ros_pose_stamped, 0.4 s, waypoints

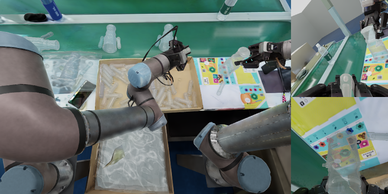R 509 -510 143, 32 56 -76, -87 50 0, 59. L 505 -221 219, 60 -72 -34, -74 -34 -58, 24. Camera 86 -9 757, 35 -3 -94, -4 -100 2
right_pose: {position: {x: 0.5093, y: -0.5100, z: 0.1430}, orientation: {x: -0.472, y: 0.812, z: 0.172, w: 0.298}}
right_gripper: {position: 0.0595}
left_pose: {position: {x: 0.5048, y: -0.2212, z: 0.2189}, orientation: {x: 0.588, y: -0.570, z: 0.571, w: 0.059}}
left_gripper: {position: 0.0236}

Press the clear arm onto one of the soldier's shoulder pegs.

right_pose: {position: {x: 0.5101, y: -0.5098, z: 0.1450}, orientation: {x: -0.472, y: 0.812, z: 0.173, w: 0.297}}
right_gripper: {position: 0.0198}
left_pose: {position: {x: 0.5044, y: -0.2208, z: 0.2164}, orientation: {x: 0.671, y: -0.468, z: 0.566, w: 0.101}}
left_gripper: {position: 0.0003}
